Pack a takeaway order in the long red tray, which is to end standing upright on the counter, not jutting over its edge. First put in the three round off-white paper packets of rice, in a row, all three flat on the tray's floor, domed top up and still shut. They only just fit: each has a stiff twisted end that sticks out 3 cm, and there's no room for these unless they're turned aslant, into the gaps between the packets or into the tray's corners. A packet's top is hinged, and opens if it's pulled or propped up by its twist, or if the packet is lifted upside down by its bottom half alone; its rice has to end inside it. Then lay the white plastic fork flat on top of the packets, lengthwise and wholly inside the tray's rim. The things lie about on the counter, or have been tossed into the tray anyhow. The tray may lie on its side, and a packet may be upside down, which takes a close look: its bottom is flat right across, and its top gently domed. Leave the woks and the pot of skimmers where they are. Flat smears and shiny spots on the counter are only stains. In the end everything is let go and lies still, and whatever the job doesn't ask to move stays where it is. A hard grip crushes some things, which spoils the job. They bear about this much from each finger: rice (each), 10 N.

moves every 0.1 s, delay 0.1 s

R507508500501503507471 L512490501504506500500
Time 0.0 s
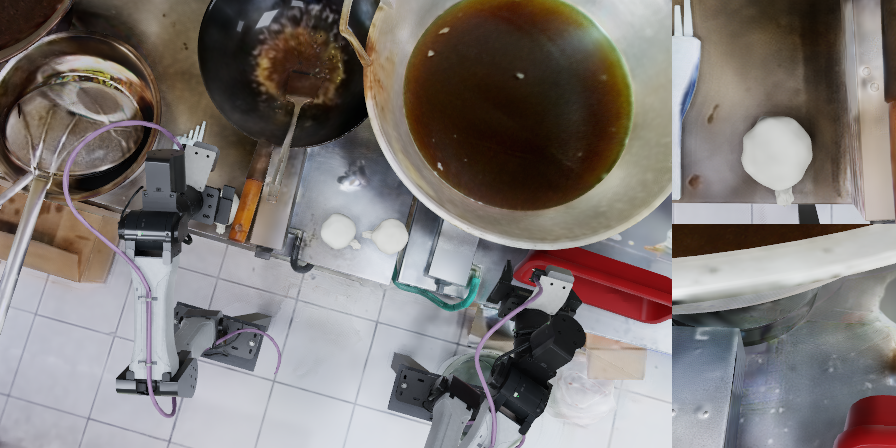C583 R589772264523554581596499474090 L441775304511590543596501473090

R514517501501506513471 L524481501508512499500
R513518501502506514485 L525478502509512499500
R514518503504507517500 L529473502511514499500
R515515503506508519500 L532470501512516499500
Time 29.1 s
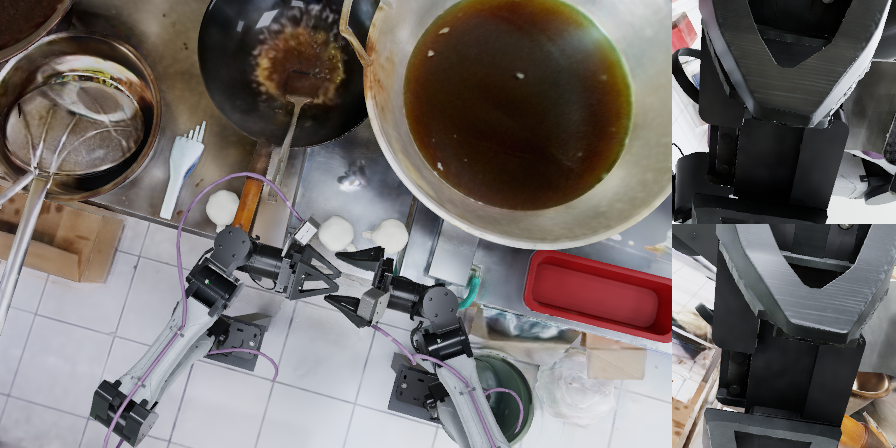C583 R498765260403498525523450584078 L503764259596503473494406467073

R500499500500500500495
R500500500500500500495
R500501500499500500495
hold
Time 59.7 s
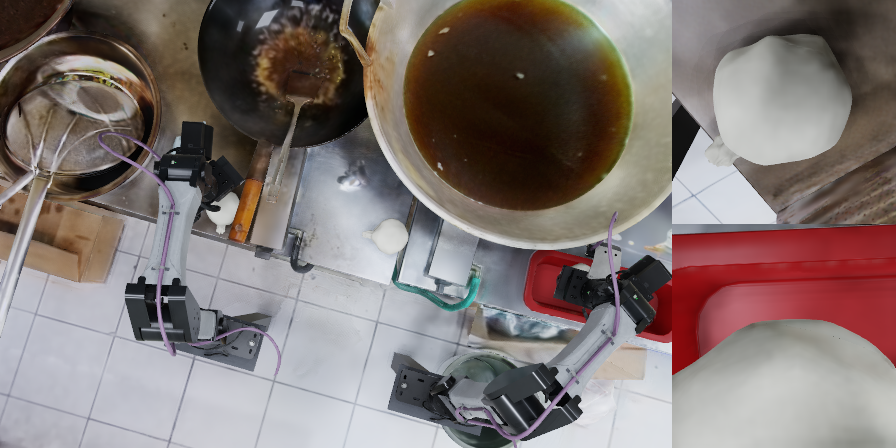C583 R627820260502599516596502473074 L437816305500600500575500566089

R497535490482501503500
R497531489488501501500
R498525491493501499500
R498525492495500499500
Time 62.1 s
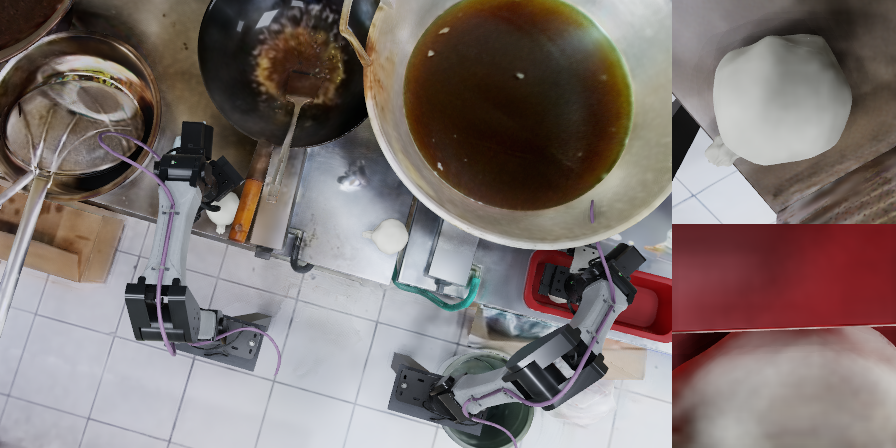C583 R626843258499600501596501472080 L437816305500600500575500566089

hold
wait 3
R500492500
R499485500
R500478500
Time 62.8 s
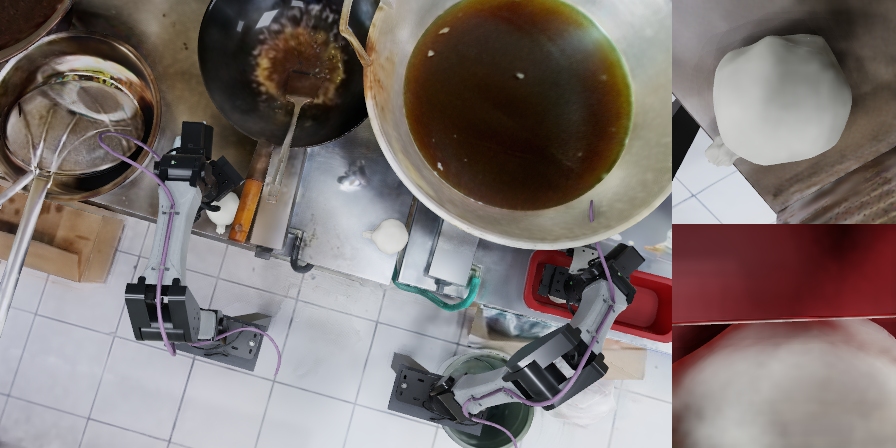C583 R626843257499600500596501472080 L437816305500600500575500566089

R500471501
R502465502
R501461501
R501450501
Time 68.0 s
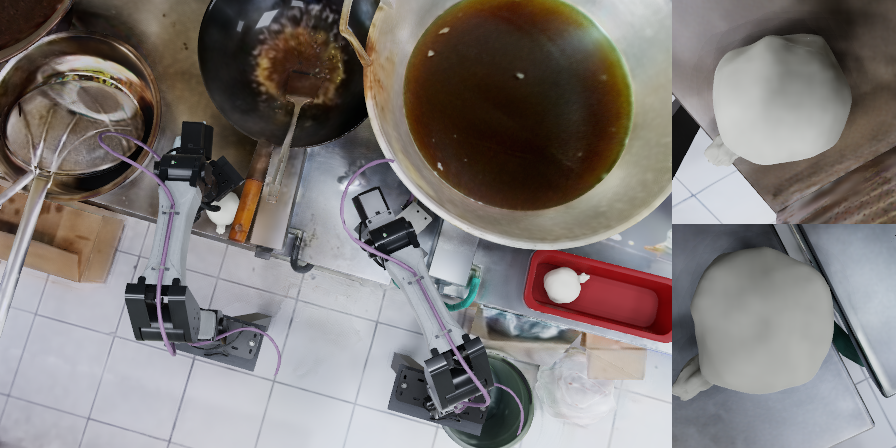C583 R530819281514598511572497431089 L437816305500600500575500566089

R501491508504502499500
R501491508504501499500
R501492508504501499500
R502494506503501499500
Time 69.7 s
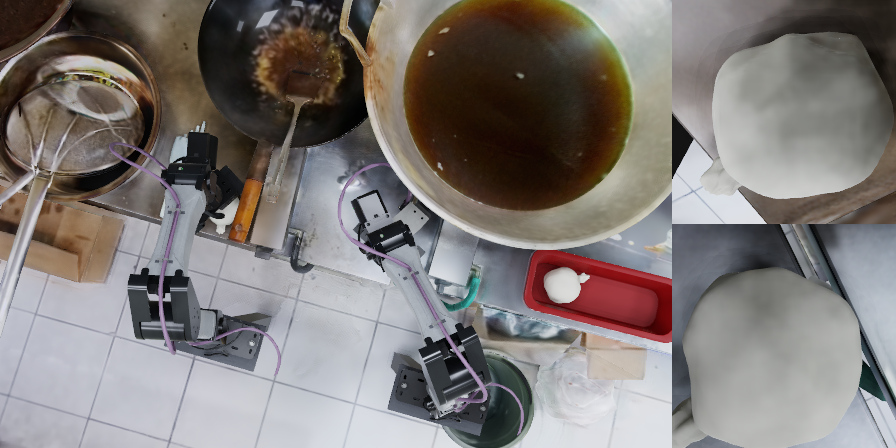C583 R531832283515598514574498433089 L436830302500600496573503568089

R502531508501497501500 L502526507504499500500
R504530507 L502526506503499500500
R504527505 L502524506
R504522503 L502519506
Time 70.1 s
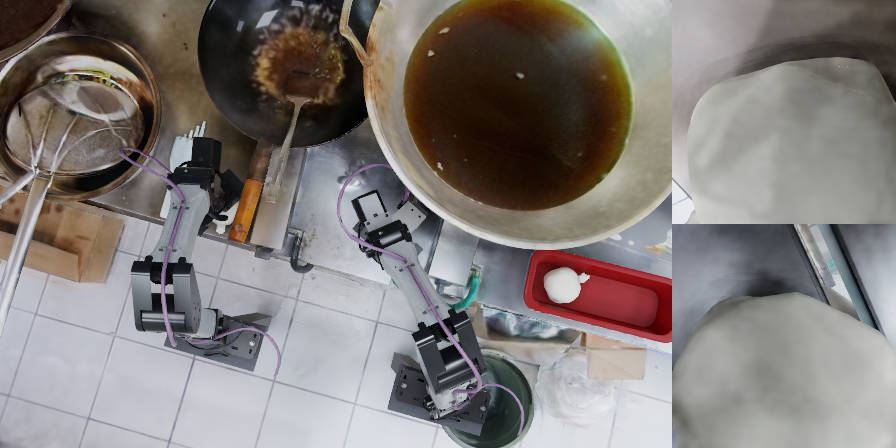C583 R531839286515598515575499434089 L437838303500600497573502569089

R503518501 L502515505
R503516500 L501513504
R503514498 L501509503
R504511497 L501509502
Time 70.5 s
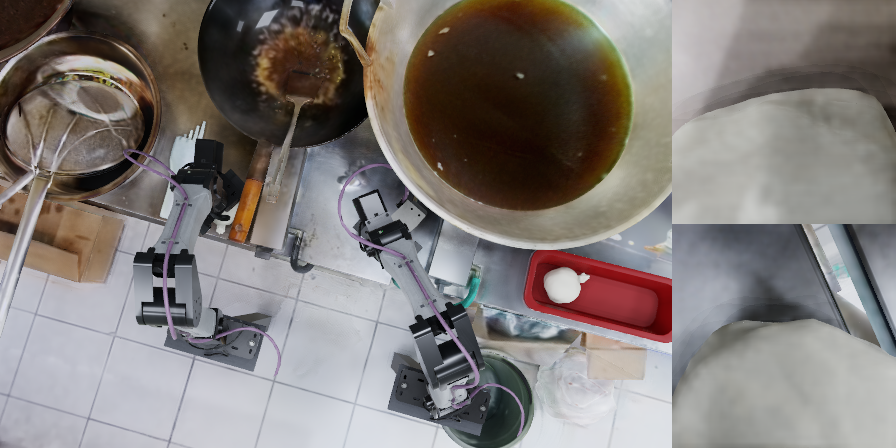C583 R531842287514598516575500434089 L437842304500600498573501569089

R504509496 L501509501
R504508496 L501511500
R504508495 L501511499
R504508495 L501508500
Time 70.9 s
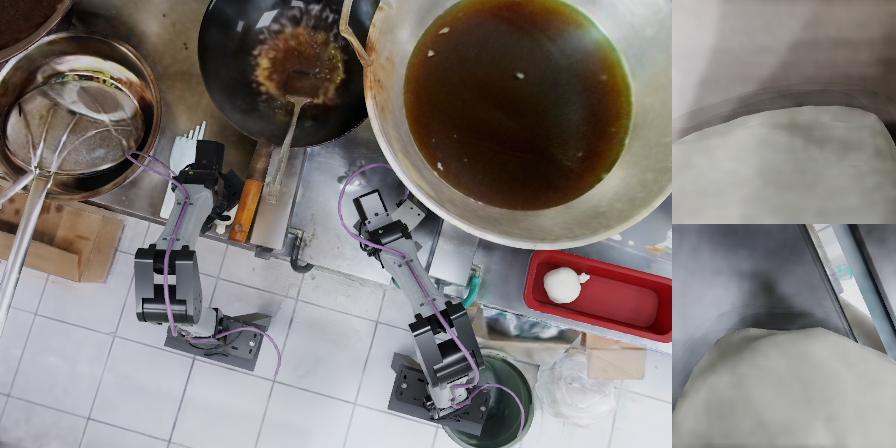C583 R531843287514598517575501434089 L437844304500600499573501569089

R503507495 L501505501
R501505497499499501495 L501503501501500500495
R499502499499499501495 L501503499500500500495
R499501500500500501495 L501502499500500500495
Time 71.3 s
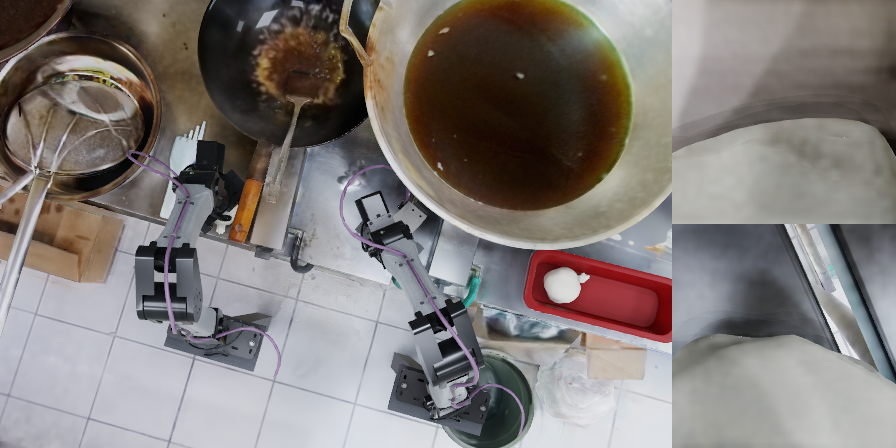C583 R532845286515598515576499435085 L437845304500600500573500569085

R498499501500500501495 L501502498500500500495
R498499501500500501495 L501502498500500500495
R498499500500500501495 L501502499500500500495
R499499500500500501495 L501500500500500500495
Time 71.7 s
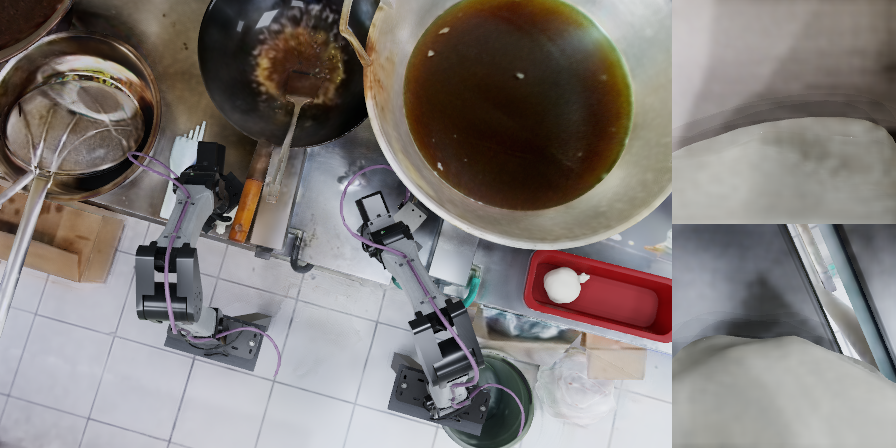C583 R532845286514598515576499435078 L437845304500600499573500569078

R499499500500500500495 L500500501500500500495
R500499500500500500495 L500500501500500500495
R500499500500500500495 L500500501500500500495
R500499500500500500495 L500500501500500500495
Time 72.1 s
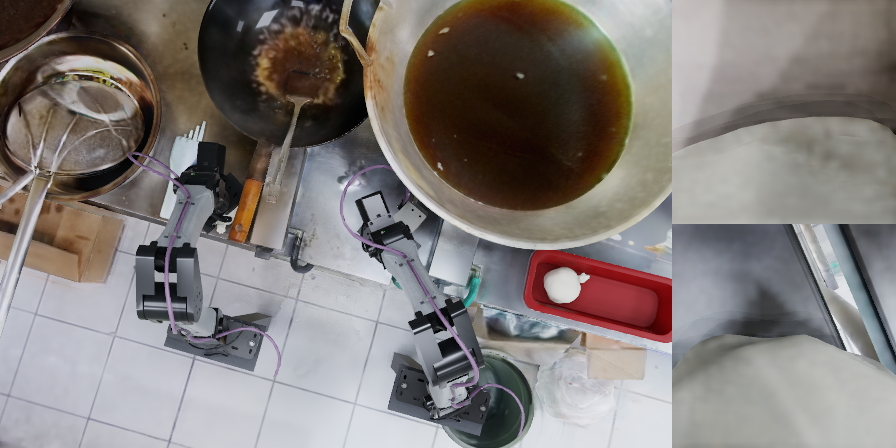C583 R532845286514598515576500435074 L437845304500600499573500569074

R500499500500500500495 L500499501500500500495
R500499500500500500509 L500499501500500500509
hold
hold
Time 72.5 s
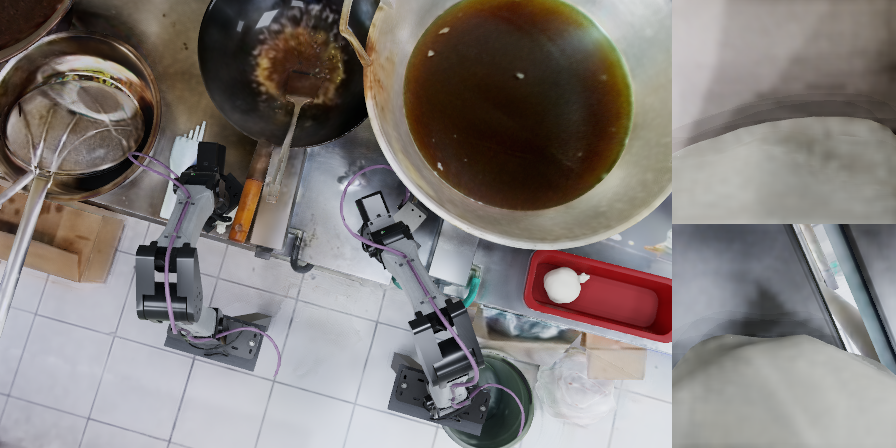C583 R532845286513598515576500435073 L437845304500600499573500569074

hold
R500487500 L500487501
R500474500 L500474501
R500463501 L500463501
R499454502 L500455499
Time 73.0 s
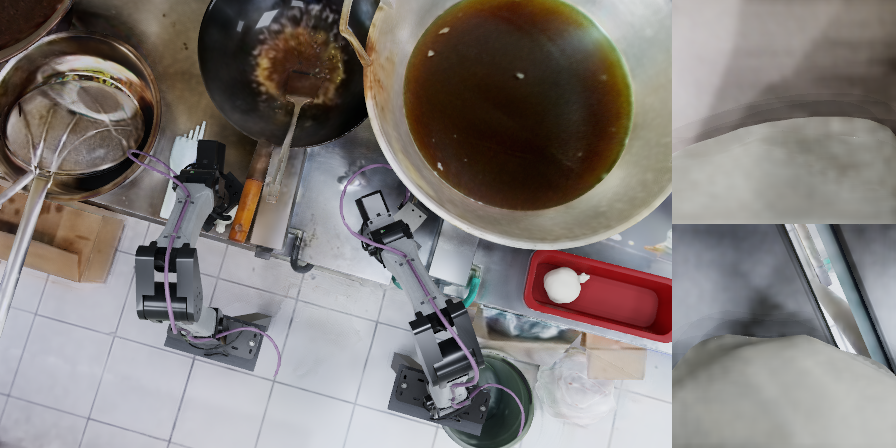C583 R532843286514598513576497435074 L437843304500600498573501569074

R500461501 L500464497
R501472500 L500476494
R501484498 L500488493
R501489499 L500491494
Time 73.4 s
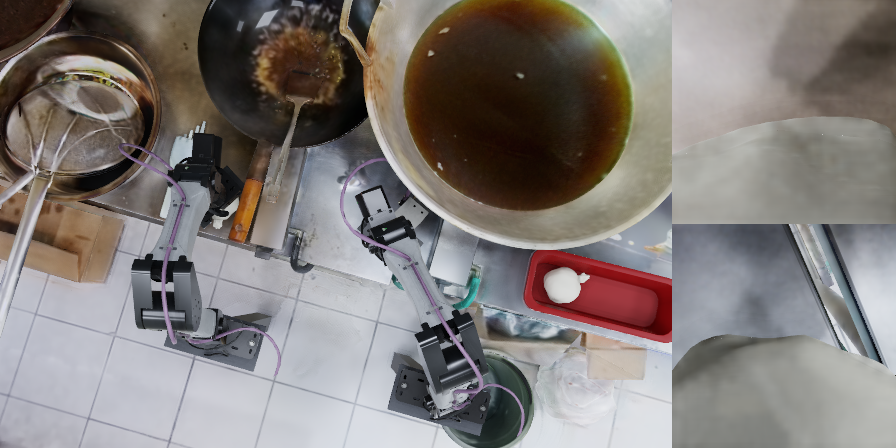C583 R532835286514598513576498435074 L437835304500600498573501569074

R500489502 L500491497
R499489503503500501500 L500491499
R499489504503500501500 L500492500
R499490504503500501500 L500494501
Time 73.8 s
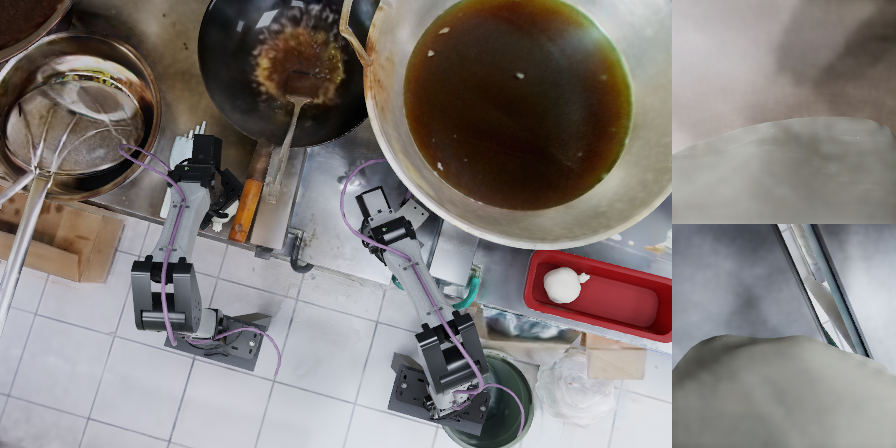C583 R532834285514598513576498435074 L437834303500600498573501569074

R499494503 L500496501
hold
hold
hold
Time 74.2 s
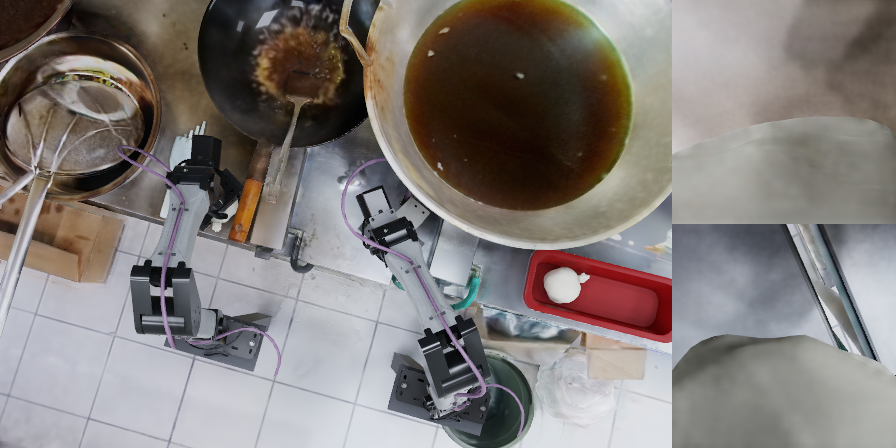C583 R532832286513598515576500435074 L437833304500600499573501569074

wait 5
R507484486501494499500 L497484511506495501500
R515467472502488498500 L493467521512489502500
R524454458504484497500 L492451529518485503500
R531450452504482496500 L491444530520484504500
R534464456501484495500 L493450523517486504500
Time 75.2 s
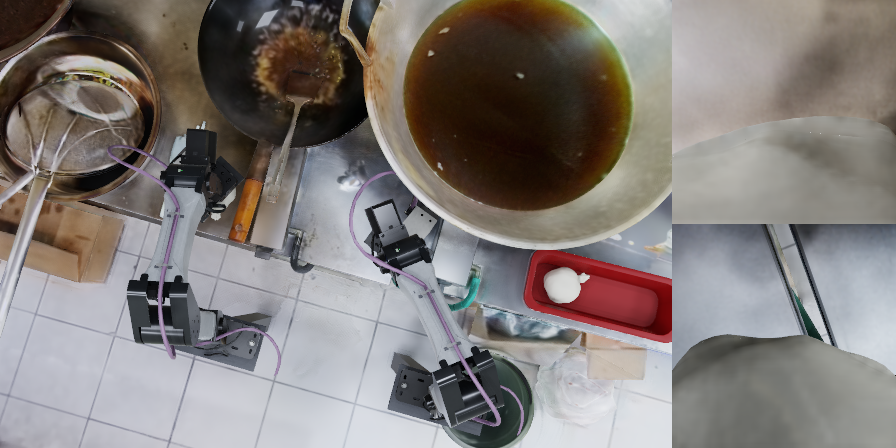C583 R537818277510597524584505445074 L437819312499599516565488575074

R535478461498487494500 L495458518514488503500
R534488465496489494500 L499463515513490503500
R524496474496492495500 L499475510509492502500
R525496476497494497500 L501472512511494502500
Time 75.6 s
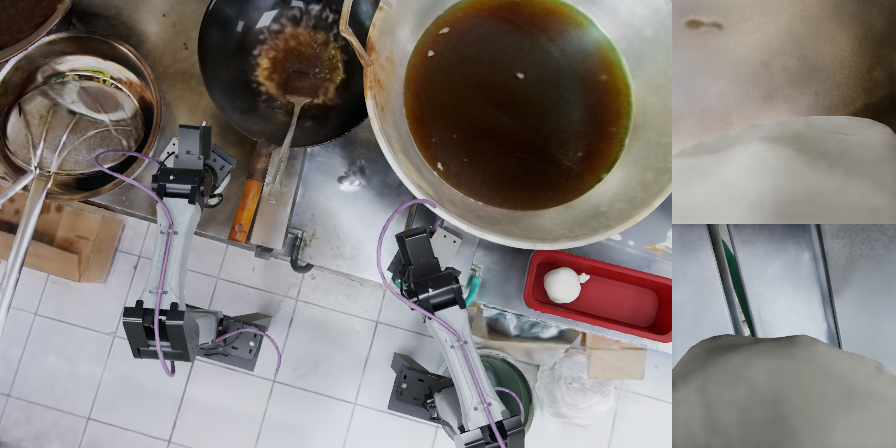C583 R547809267511596526588502453074 L437805316496595530558478578074

R528497476497495498500 L503468513512495501500
R534495474497497498500 L507461516515495501500
R523497479497496499500 L504468514513496501500
R523499481496497499500 L506467513513496501500
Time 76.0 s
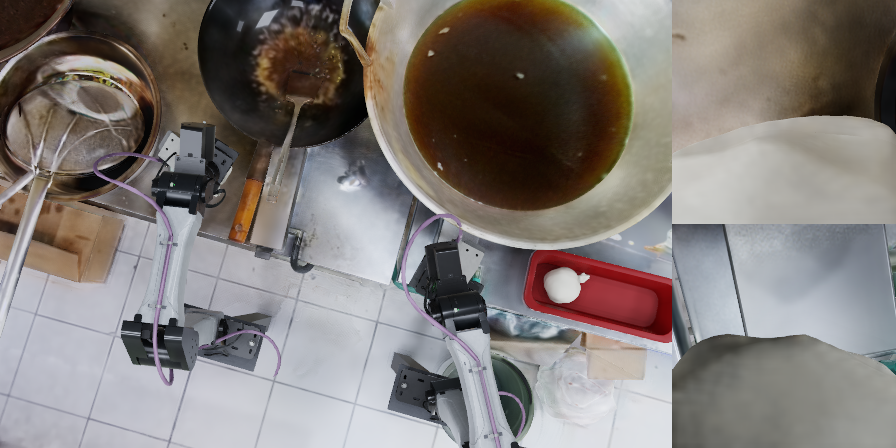C583 R558805260513595527589501453074 L440795319496591541555468577074

R526501481495498500500 L508466513513497501500
R534500479495500500500 L512460515515497500500
R525501484497498500500 L508467513513497500500
R524501487496497500500 L509467511514497499500
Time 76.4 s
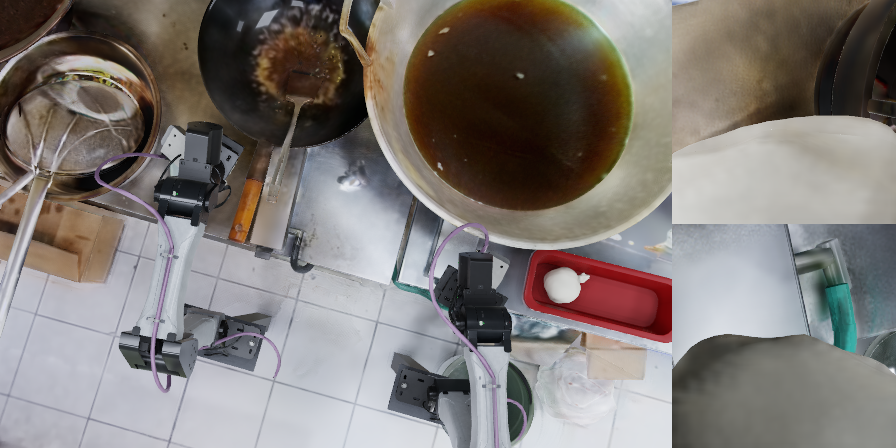C583 R569803255516596524587498450074 L445785321498586551554458573074

R527502489496498500500 L512467510514498499500
R535501489495500500500 L518461512516499498500
R526500494497499500500 L513466512514498498500
R526499499497497501500 L516467511514498497500
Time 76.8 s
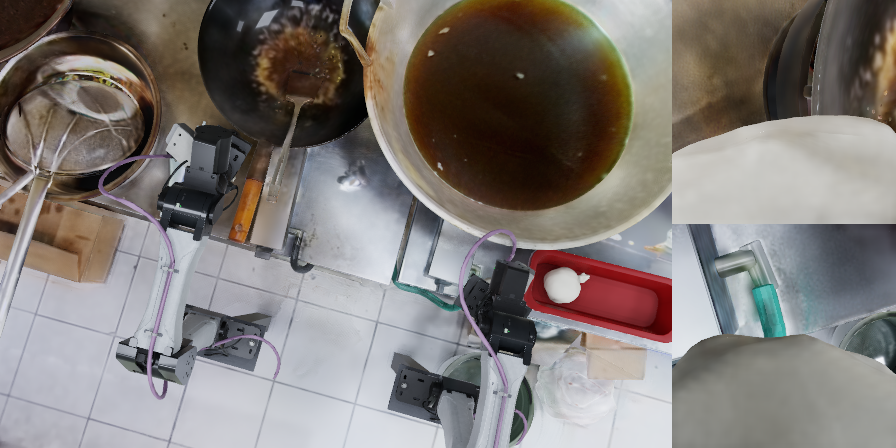C583 R580803250518596519584495446074 L450775322501580559554450568074

R530499503497496501500 L520468510513499497500
R539499504497497501500 L528464509514501496500
R529500505498496501500 L520469510513500496500
R528502508498494502500 L521474507511500496500
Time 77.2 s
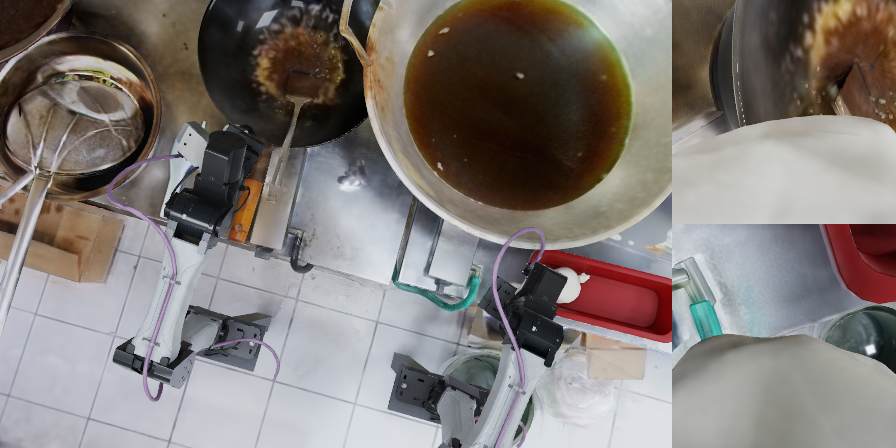C583 R591802249518597515583493445074 L459767321506575566553442561074

R532503510499493502500 L526477505511501496500
R540504512498493502500 L535473504512502495500
R531504511499494502500 L528476506511501495500
R531505513501492502500 L527482504509501495500
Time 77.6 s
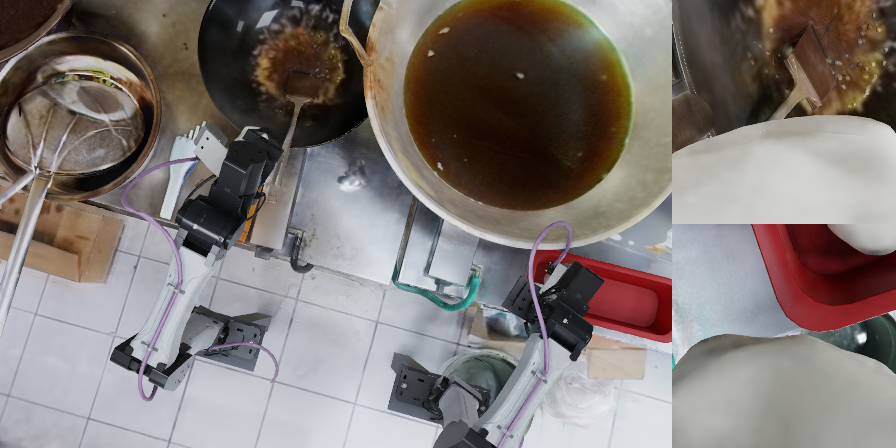C583 R602803249516598511585492448074 L469762318513571569554437555074

R534507512502492502500 L530490502506502496500
R542509512502492503500 L538493498505504497500
R533508513502493502500 L531494501505503497500
R532510514503491502500 L528502501503502499500
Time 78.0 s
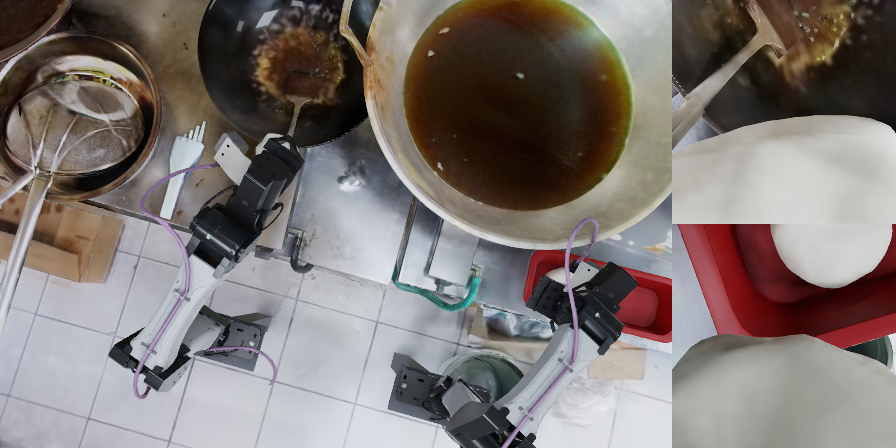C583 R613804250513599510587493451074 L479760314520570569556434550074

R534510513503491503500 L529510499501502501500
R541513512504490504500 L535515496499504502500
R533512510503492503500 L529515499499503502500
R531514510504491502500 L525520498498502503500
